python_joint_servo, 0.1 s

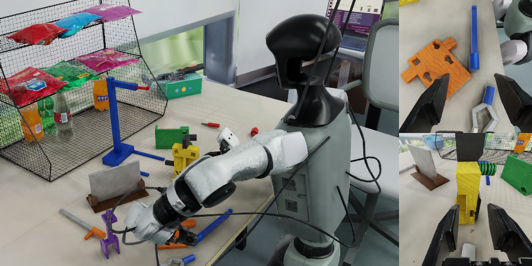R joints -6 -21 40 -32 23 26 -36, 278 -25 58, 93 25 -27, 26 -97 0, 37. L joints -76 96 -123 18 -54 -54 -61, 166 228 50, -6 -69 -73, -100 8 0, 58. Camera -261 819 710, 48 -73 -49, -84 -55 0
right.servo_j([-0.113, -0.365, 0.699, -0.551, 0.404, 0.450, -0.622])
right.gripper.move(0.037)
left.servo_j([-1.325, 1.676, -2.146, 0.312, -0.949, -0.942, -1.061])
left.gripper.move(0.058)

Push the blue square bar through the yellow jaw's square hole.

right.servo_j([-0.156, -0.366, 0.671, -0.488, 0.425, 0.422, -0.565])
right.gripper.move(0.038)
left.servo_j([-1.297, 1.649, -2.158, 0.277, -0.884, -0.928, -0.956])
left.gripper.move(0.027)
